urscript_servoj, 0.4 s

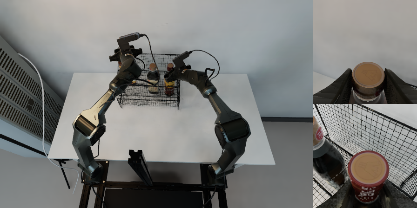R joints 20 99 -83 26 28 -35, 463 -77 245, 64 47 -61, 60 -80 1, 28. L joints -35 106 -113 57 61 -66, 487 149 380, 87 30 -39, 33 -94 0, 35. Camera -139 -31 982, 48 3 -87, 2 -100 -2
servoj([0.3444, 1.7218, -1.4497, 0.4573, 0.4925, -0.6090]) # right
rq_move(184) # right
servoj([-0.6112, 1.8450, -1.9636, 1.0017, 1.0692, -1.1432]) # left
rq_move(166) # left

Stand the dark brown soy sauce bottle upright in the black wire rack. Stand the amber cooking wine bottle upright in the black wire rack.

servoj([0.3411, 1.6954, -1.4278, 0.5208, 0.4101, -0.6601]) # right
rq_move(221) # right
servoj([-0.6214, 1.7345, -1.6720, 1.2288, 0.9175, -1.4362]) # left
rq_move(207) # left
